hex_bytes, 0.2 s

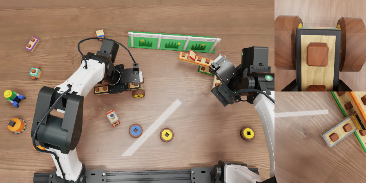R 294 736 281, -5 93 36, 74 -20 64, 78. L -39 854 324, 46 89 3, 5 0 -100, 31. Camera 903, 0 94 33, 100 0 0

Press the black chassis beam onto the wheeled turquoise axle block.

8008008008008008002AC7E88048077FC7E77EE613
